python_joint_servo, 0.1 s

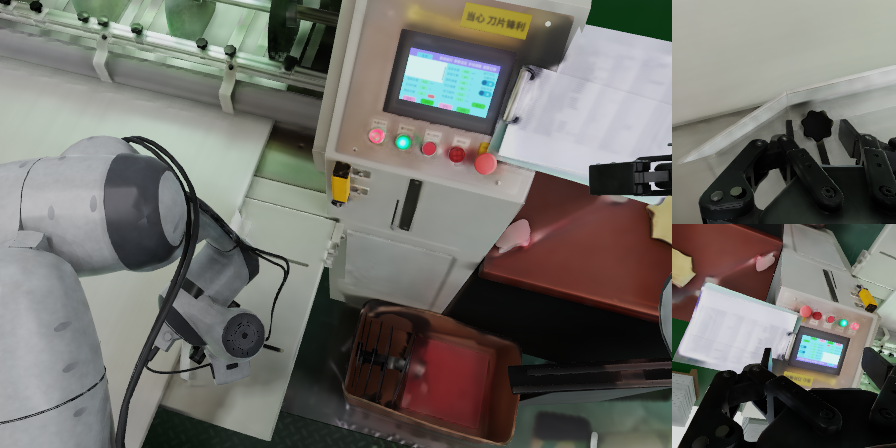R joints -5 -62 -8 -160 -4 126 -10, 349 -302 649, 47 -1 -88, -1 100 -1, 88. L joints 3 58 -3 -129 130 147 -8, 361 277 20, 24 38 -89, 83 -55 0, 50. Camera 110 16 1098, 41 -2 -91, -5 -100 0
right.servo_j([-0.079, -1.085, -0.132, -2.787, -0.071, 2.198, -0.172])
right.gripper.move(0.088)
left.servo_j([0.046, 1.014, -0.051, -2.249, 2.269, 2.570, -0.133])
left.gripper.move(0.050)

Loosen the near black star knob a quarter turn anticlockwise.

left.servo_j([0.034, 1.011, -0.045, -2.250, 2.270, 2.571, -0.139])
